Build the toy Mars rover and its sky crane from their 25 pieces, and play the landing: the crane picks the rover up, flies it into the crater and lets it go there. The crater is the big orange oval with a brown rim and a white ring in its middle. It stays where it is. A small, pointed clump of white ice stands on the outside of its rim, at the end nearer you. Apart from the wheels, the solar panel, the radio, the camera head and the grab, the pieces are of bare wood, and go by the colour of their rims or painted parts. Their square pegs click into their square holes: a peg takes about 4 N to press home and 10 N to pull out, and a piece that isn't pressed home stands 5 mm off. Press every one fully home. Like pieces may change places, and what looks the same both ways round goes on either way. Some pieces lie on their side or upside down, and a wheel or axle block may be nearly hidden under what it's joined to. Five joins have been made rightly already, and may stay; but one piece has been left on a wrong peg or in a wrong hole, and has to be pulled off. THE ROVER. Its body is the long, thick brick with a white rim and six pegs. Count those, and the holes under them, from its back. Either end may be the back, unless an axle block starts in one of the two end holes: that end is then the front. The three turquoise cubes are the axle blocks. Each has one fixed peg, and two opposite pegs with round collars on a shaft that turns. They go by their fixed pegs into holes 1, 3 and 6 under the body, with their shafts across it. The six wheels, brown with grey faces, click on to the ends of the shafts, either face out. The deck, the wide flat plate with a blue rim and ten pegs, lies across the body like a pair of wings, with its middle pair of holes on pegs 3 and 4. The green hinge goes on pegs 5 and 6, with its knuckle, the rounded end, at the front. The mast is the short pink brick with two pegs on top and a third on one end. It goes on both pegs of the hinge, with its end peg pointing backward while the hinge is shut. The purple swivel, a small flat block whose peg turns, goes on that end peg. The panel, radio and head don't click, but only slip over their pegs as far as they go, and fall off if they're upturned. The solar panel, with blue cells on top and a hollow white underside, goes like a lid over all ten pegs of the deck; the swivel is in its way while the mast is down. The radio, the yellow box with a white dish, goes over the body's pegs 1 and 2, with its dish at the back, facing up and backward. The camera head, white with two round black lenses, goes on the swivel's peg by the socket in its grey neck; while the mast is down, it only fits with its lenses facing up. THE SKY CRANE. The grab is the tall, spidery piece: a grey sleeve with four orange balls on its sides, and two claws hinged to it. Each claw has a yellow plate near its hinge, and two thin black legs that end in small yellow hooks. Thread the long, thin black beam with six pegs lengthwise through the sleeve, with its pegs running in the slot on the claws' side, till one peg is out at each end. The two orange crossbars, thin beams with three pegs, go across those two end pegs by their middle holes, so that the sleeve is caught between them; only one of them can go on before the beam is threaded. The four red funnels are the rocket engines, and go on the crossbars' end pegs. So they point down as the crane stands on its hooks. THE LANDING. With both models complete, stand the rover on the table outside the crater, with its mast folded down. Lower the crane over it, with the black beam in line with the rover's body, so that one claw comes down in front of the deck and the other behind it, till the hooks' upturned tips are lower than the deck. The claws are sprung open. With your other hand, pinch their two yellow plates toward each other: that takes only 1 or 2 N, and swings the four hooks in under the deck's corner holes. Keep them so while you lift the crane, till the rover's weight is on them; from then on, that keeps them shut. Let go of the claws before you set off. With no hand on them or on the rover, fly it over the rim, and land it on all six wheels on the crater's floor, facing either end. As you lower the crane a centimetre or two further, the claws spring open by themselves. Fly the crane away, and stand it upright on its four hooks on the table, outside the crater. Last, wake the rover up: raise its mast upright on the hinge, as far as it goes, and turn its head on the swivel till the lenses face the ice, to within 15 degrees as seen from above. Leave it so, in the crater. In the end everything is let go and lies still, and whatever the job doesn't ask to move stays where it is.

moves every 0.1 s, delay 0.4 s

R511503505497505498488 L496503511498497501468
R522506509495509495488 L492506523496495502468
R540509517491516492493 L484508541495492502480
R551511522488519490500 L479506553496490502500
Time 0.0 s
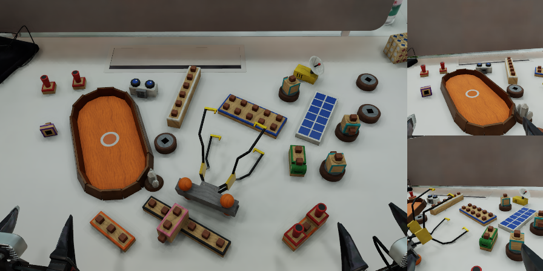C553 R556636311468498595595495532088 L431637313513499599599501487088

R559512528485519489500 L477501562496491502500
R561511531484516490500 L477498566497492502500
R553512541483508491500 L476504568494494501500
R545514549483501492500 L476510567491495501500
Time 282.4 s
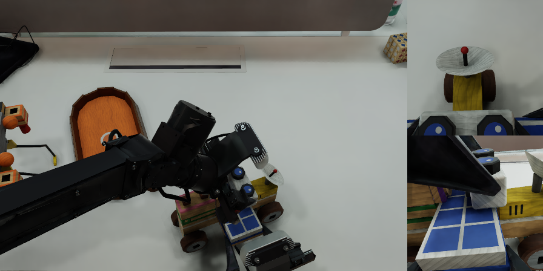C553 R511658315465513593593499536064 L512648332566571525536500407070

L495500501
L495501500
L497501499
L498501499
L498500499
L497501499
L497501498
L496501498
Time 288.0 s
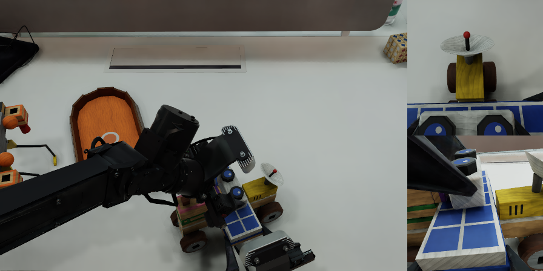C553 R511658314464513593593499536064 L508648330567570526535501406070

R502499489 L492494496
R505498480499500501500 L483485493500501500500
R510495474499500501500 L469470492500498500493
R514495473499500499500 L459461494501495500493
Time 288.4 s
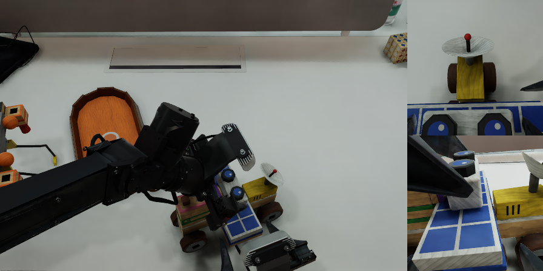C553 R511658315465513593594499535086 L508647330567570526535500407087

R519493483497499495500 L448459499500488502495
R522491494496498492500 L443460504499482502500
R529487504492497487500 L438462508498477502500
R535484508488495482500 L436465509498475502500
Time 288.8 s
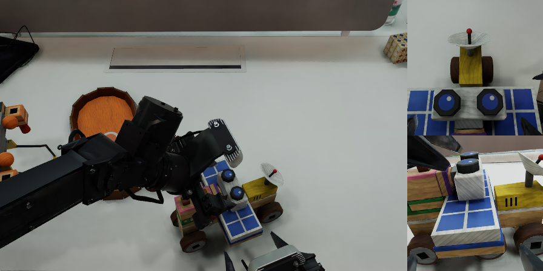C553 R514656307464513592593500537086 L500640328567570527537500407083

R537485508485496481500 L432477509498473502500
R536490506482497482500 L429487509498471502500
R530493504483499487500 L426496510498469502500
R524492502485500491500 L426501510498468502500
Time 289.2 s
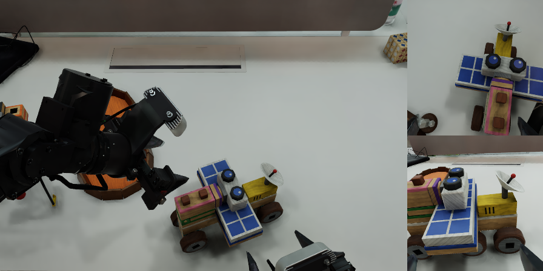C553 R524647306464518591593497537086 L479624330558570541557500418080

R516495500489499494500 L426503510499467501500
R512496500492500497500 L426503511500467501500
R505499499495499498500 L427509511500468501500
R501500499497499499500 L429514512501469501500
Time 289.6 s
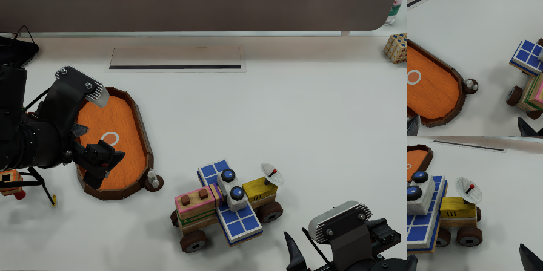C553 R537640311469539587592488538086 L452618334539571558583500445080

L436519510502472501500
L443520510502475501500
L453517509502480501500
R499498500 L460513508502483501500
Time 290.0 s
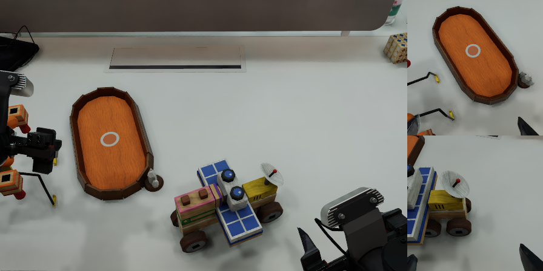C553 R541639311471547583591488539086 L425621337512572568599500483080

L471509506502488501500
L478506505502491501500
L488503503501495501500
L494501502
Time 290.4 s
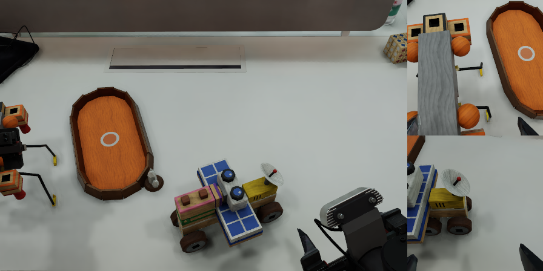C553 R541639311471548583591488539086 L403629340490572569599500515080

L497500501
L497500501
L497499501
L497499501
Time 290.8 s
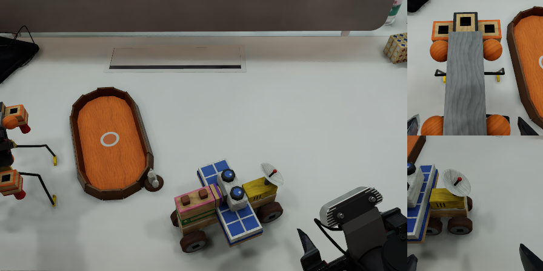C553 R541638311471548582591488540086 L399631340485571569598500522080

L498500500
hold
hold
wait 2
L498507507
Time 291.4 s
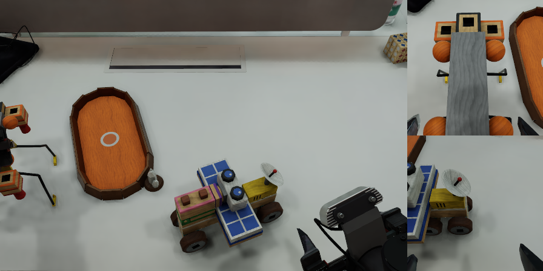C553 R541638311471548582591488540086 L398631341484571569597500522080

L497514514
L496518519
L496518519
L496513516
L497509511
L499504506
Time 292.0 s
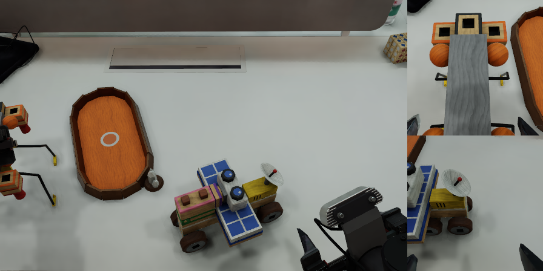C553 R541638311471548582591488540086 L397635344484571568597501523080

L500501503
L500500501501500500460
L500500500501500500460
L500500500501500500460
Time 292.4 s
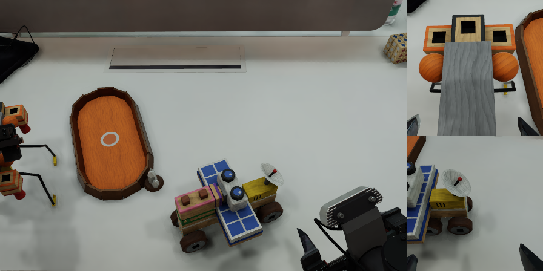C553 R541638311471548582591488540086 L396639349484571568597501523080

L501501499500500499479
L500501499500500500488
L500501499500500500488
L500501499500500500488
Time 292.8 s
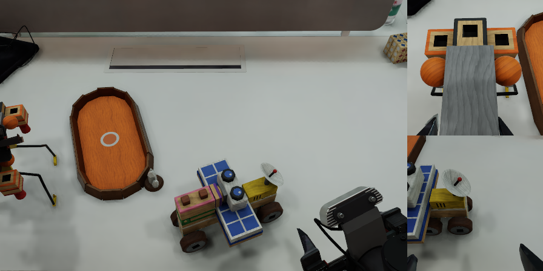C553 R541638311471548582591488540086 L395640349483570569597501523040

hold
hold
hold
hold
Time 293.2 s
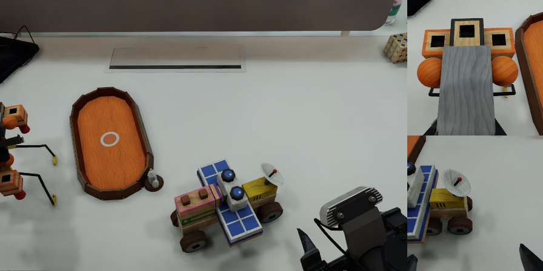C553 R541638311471548582591488540086 L395639349483570569597501523040

R492499498505498501500 L501488500
R485499497510497502500 L502475500
R473499496518496506500 L501451501
R465496496523497509500 L498432505
R461493495523499514500 L498421504503500501490
R463488496521503518500 L499423501
R470487497516505519500 L502430499501501501490
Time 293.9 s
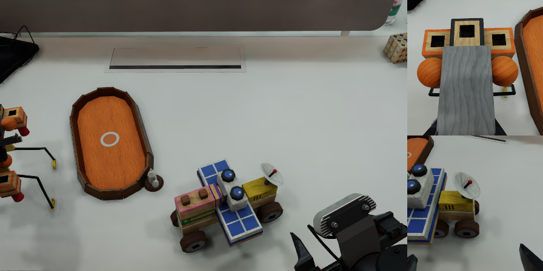C553 R536639310466542585590486542086 L396636348484573566597500523040

R476486497513506519500 L505437498501502501490
R484488497509506515500 L515452497501506500490
R490490497506505512500 L524464495501509500490
R497493499503503508500 L541479492501516500490
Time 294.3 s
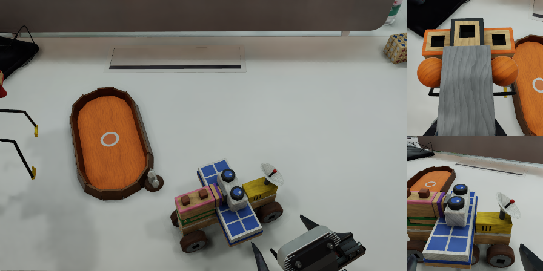C553 R520640307460513591590489542086 L395605349483571568597500523040

R500495500501502505500 L553486491502521501490
R501498500 L566490489504526501490
L573489488505529500490
L575489489506531500490
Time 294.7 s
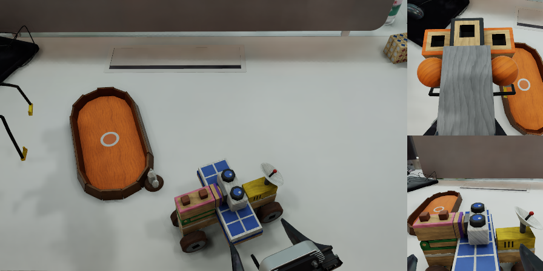C553 R514638306463501593593497537086 L401593348489572568599500516040

L575490489506531500490
L575491489507531499490
L575489489507531499490
L576488489508531498490
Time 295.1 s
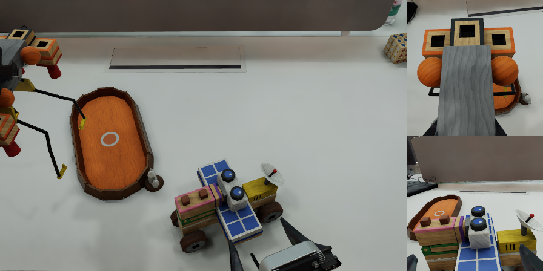C553 R514637306464500593593499536086 L426592343511573568599500484040

L577489489508530497490
L577489489507530497490
L577487489507529496490
L574488488507527495490
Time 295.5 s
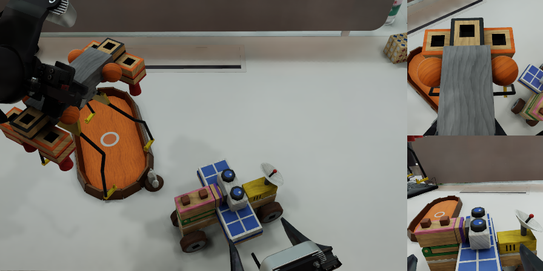C553 R514637306465500594594500535086 L458592338539571558582501443040

L572489487507526495490
L559491490506521496490
L547495492505516496490
L527509495501510498490
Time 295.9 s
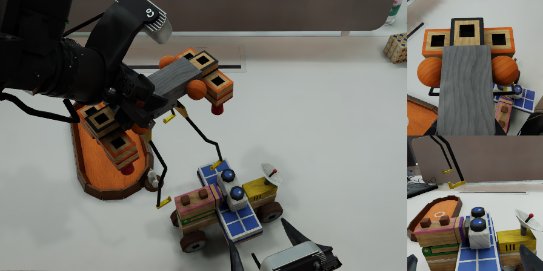C553 R514637306465500594594500535086 L483592334556569545560502420040

L517519497499506500490
L509525500499504500490
L506524501500502500490
L505514502502502497490
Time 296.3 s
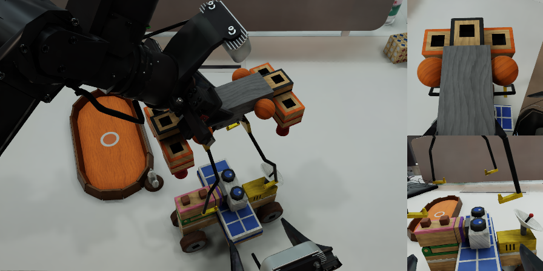C553 R514637306465500593593500535086 L503596330566569530539503408040

L505504503504501495490
L505494503505501495490
L505487502505501495490
L504485502504501495490
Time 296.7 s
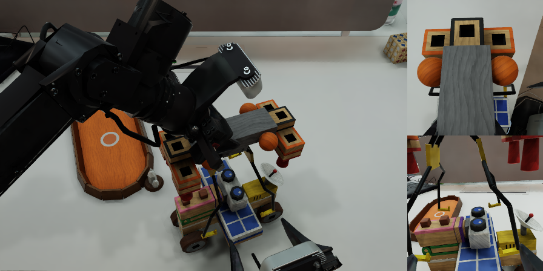C553 R514637306465500593593500535086 L504610329562575524537498407040

L504486501504501495490
L504487501504502496490
L504487501504502496490
L504489501503501496490
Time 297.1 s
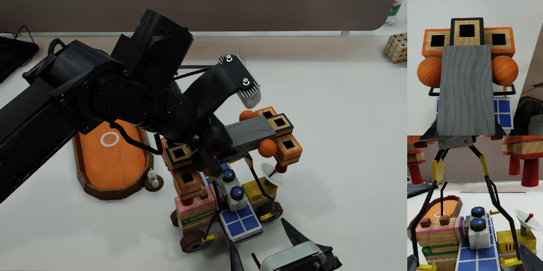C553 R514637306465500593593500535086 L505613329563574524538499407040

L503492500502501497490
L502495499
hold
hold
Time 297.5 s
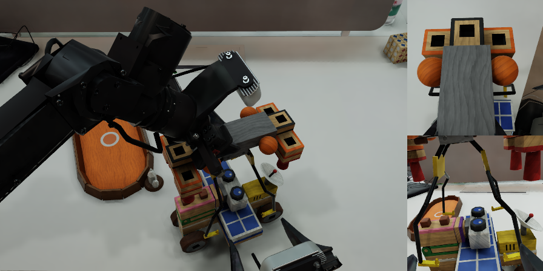C553 R514637306465500593593500535086 L505611330564572526537500407040

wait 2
L500508500
L500517499
L500525500
L500528501
L501526502
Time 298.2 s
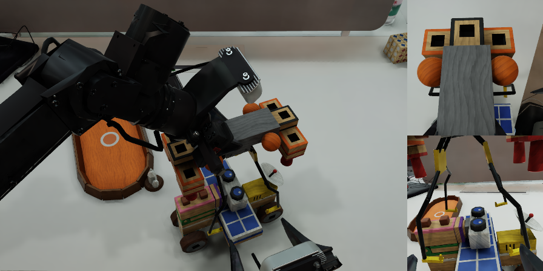C553 R514637306465500593593500535086 L506610330566571526537501407040

L501524503
L501519503
L500515503
R496499511 L500507502
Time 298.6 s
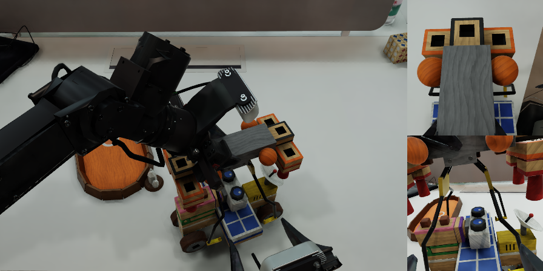C553 R514637306465500593593500535086 L505620329565571526536500407040

R492499522 L500503501
R487497530
R485497533 L499502501
R485497533501497501500 L499503500
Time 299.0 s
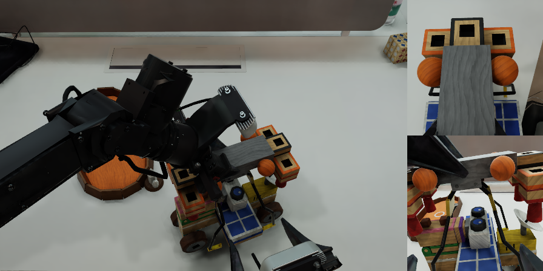C553 R514638307465500594594500535086 L506626329566571526536501407040

R485497532501497501500 L499503500
R488497524 L499502501
R490497518
R494498509
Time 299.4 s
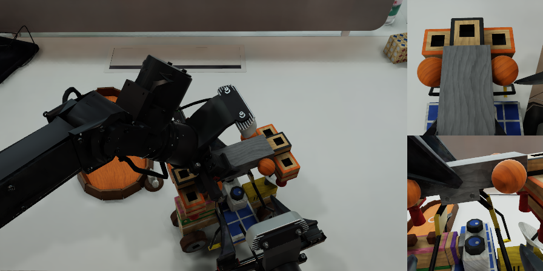C553 R510638318466500594594499534086 L506625329566570526536501407040

R497498504
R499498501500499501463
R499498501500500501463
R499498500500500500476
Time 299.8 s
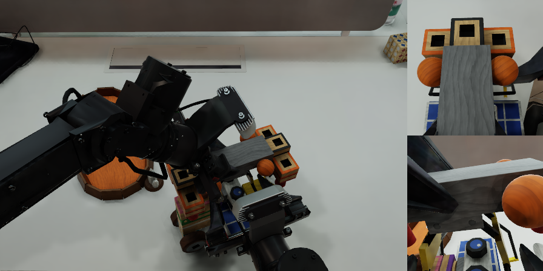C553 R507638326464500593593500536086 L505626329566571526536501407040

R499497501501500500495
R499498501
R499498500
R499497500501500501505
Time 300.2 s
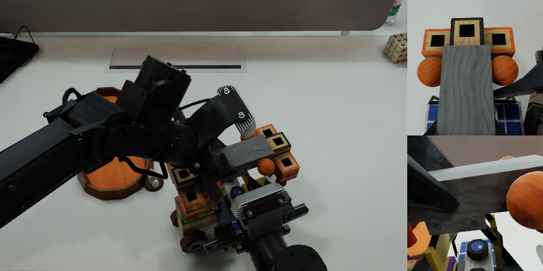C553 R506638327464501593593500536054 L506626330566570526536501407040

R500498500
R500498500
R500498500
R500498500
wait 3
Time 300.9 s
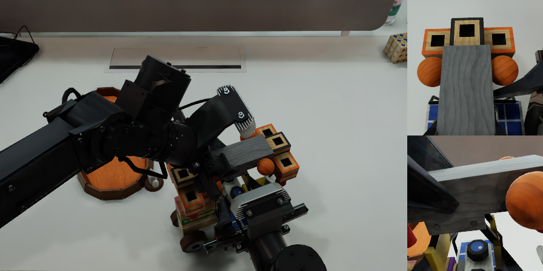C553 R506638327464500593593500536054 L505626330566570527536501407040

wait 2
R500499498 L499501498
R499499496 L498501496499500501490
R499499496 L498501497
R500499498 L499502498
R500494499 L499497499
R500488499 L499491499
R500485499 L499488499
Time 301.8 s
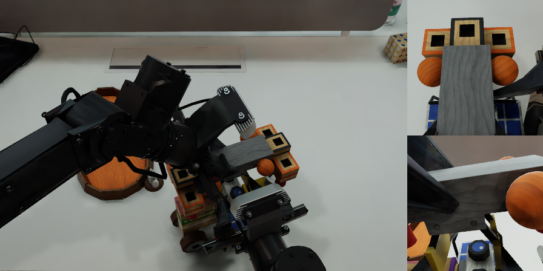C553 R506637326464500593593500536054 L505625329566571526536502407040

R500486499 L499488500
R500487500 L499489500
R500484501 L499486500
R500488501 L499491500
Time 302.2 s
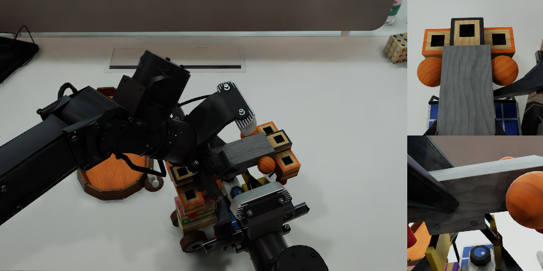C553 R506635326464499593593500536054 L505622329566570527536502407040

R500493500 L500496501
R500496500
R501496501 L500498501
R501495501 L500498501
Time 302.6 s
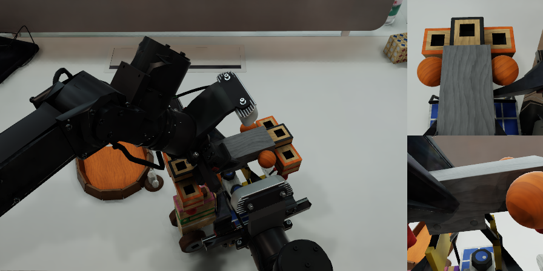C553 R506630326464500593593500536054 L505618329565571526537500407040

R501495501 L500498501
R500496500 L500498501
R500496500
R500497500
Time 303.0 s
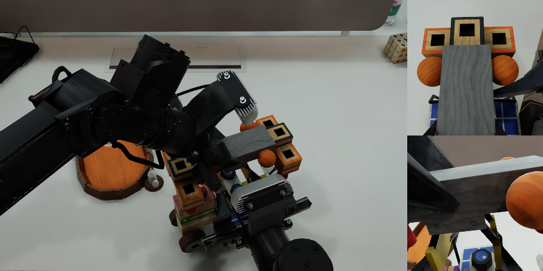C553 R506631326464501593593500536054 L505618329565572526537500407040

R500498500
R500498500
R500498500
hold
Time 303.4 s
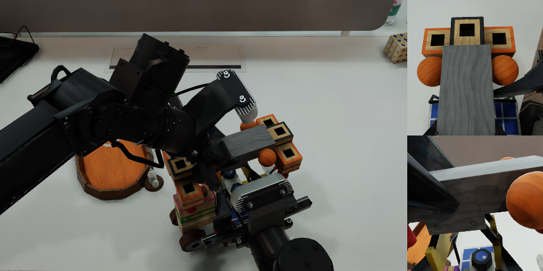C553 R506630326464501593593500536054 L505618329565571526536500407040

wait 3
R500499500500500500534
R500499500500500500534 L500500500500499500490
R504509491497500498523 L502497501
R508517483495501495505 L504492501501499497490
R512516470496500495500 L505491500501500496490
R514516461496500495500 L505491500501500496490
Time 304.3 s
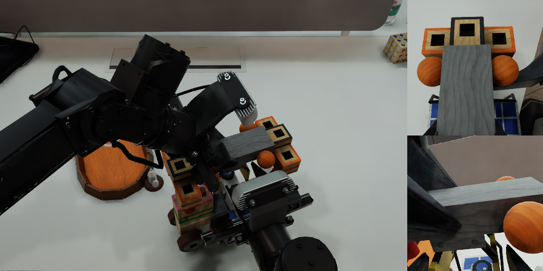C553 R505625326463495593593502537083 L504620329563574525537500407040

R516516459496500495500 L505492500501501497490
R516515461496501495500 L504493500501501497490
R513516470497501494500 L503494499
R510516479497501493500 L501497499
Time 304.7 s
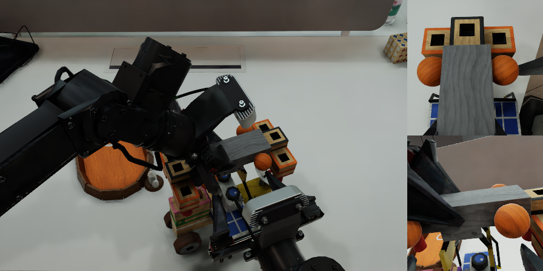C553 R509625318464496593593503537087 L504620329562574526538500407040

R505515490497501493500 L500490499
R502514496498501494500 L500482500
R500514499498500494500 L498476502500498500490
R499513499498499495500 L495478503499496501490
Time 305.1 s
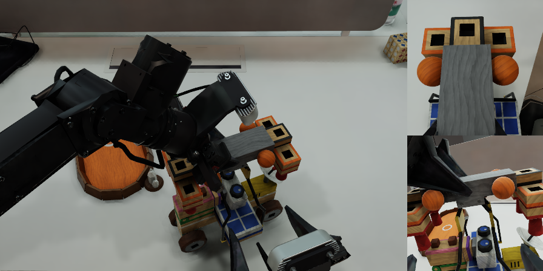C553 R514625304464496593593504537087 L505619329564572526537500407040

R499512499498499495500 L486489509498491502490
R499513500498500494500 L477497515498486503490
R499510500499500496500 L468503523498480503490
R500506500 L461503530500476503490
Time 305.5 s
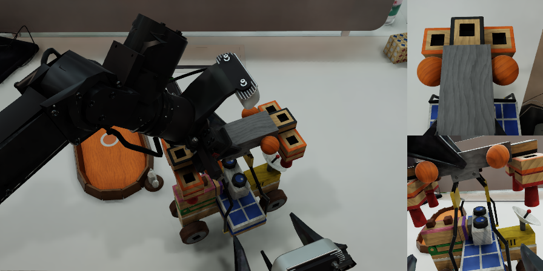C553 R515626303465497593593503535087 L505610329566570528538501407040

L460502532501474502490
L462501532501474502490
L463501532501475501490
L464500531501475501490
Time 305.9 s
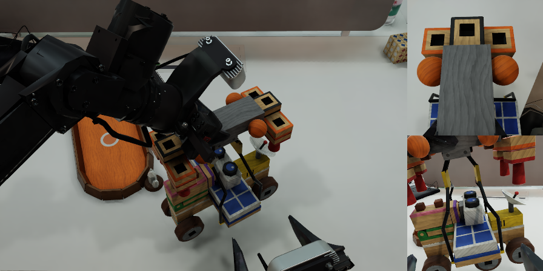C553 R515629303464500593593499536087 L499607334561571535551498414040

L462500532501474501490
L460500533501474502490
L460501533502474502490
L459503532501473503490
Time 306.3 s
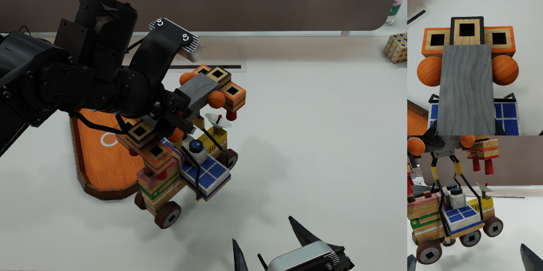C553 R515629303464500593593499536087 L485608344547572551574499433040

L458503533501472503490
L457502532501472503490
L456501531501473503490
L455502530500473504490
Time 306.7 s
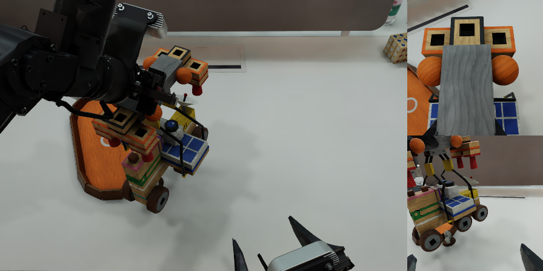C553 R515629303464500593593499536087 L473607353532572562590498456040

L454503529500472504490
L453503528500471505490
L453503526500472505490
L454502525500473505490
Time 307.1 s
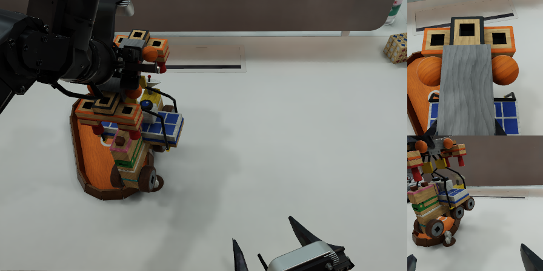C553 R515629303464500593593499536087 L459607365512572569599497486040

L460509519500477506490
L466515513499481506490
L476522506499486506490
L482524503500490506490
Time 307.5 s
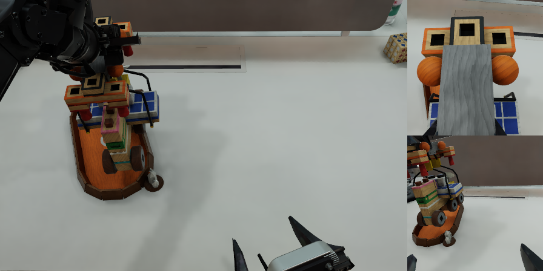C553 R515629303464500593593499536087 L447607375493572569599496514040

L485519501501492506490
L485507500503493506490
L485496501505493506490
L486494501504494506490
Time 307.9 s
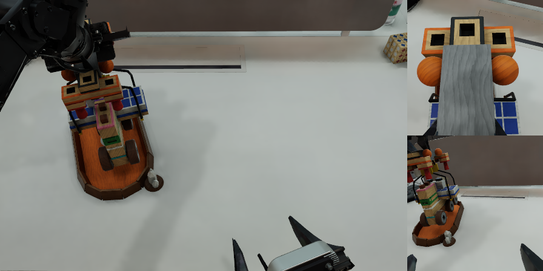C553 R515629303464500593593499536087 L442617378484575565596497526040

L485496500502494506490
L484496499502494507490
L484496499502494507490
L484496499501494507490
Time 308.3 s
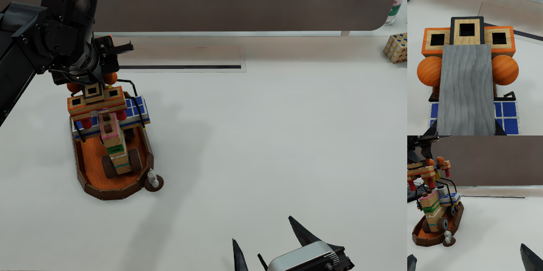C553 R515629303464500593593499536087 L442619379484574565596497527040

L485495499502494506490
L487496499501495505490
L491498499501497504490
L495500500
